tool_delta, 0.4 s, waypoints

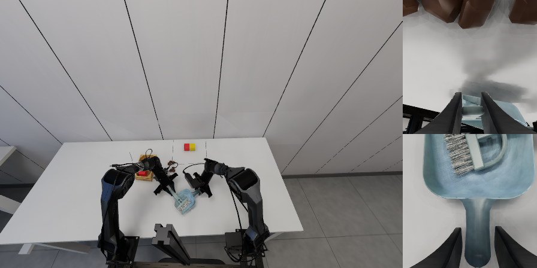R -14 922 374, -31 93 -21, -55 0 84, 33. L -170 924 370, 41 82 -41, 66 4 75, 18. Camera 967, 0 74 67, 100 0 0

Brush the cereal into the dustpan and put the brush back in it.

R500500500499499500467 L504486446500527515482
